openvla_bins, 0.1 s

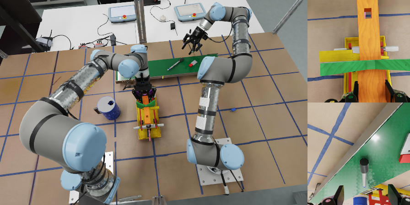R 235 -373 1124, -52 72 46, 65 68 -34, 66. L -47 -2 914, 8 82 57, -99 11 -2, 39. Camera 1019, -2 -42 -91

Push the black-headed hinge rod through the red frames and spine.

127 130 131 128 128 128 134 128 128 128 128 128 128 0
